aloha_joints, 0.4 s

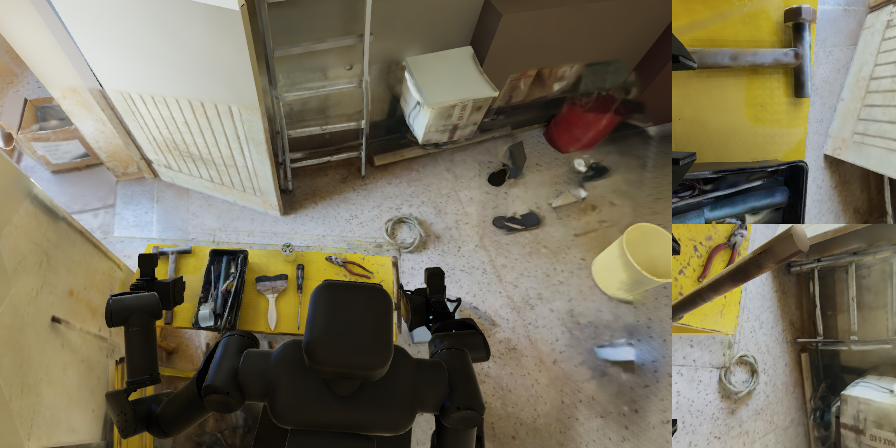R joints 28 -10 -11 -162 -19 81 1, 352 -227 242, 79 13 -60, 16 -99 0, 105. L joints 27 42 41 -109 27 69 -30, 333 586 144, 57 1 -82, 7 -100 4, 62. Camera -122 15 1332, 53 2 -85, 6 -100 1
[0.475, 0.733, 0.723, -1.897, 0.480, 1.210, -0.518, 0.59, 0.485, -0.168, -0.187, -2.820, -0.340, 1.414, 0.011, 1.00]

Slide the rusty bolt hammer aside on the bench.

[0.180, 0.863, 0.445, -1.453, 0.475, 1.166, -0.441, 0.58, 0.485, -0.168, -0.187, -2.820, -0.340, 1.414, 0.011, 1.00]
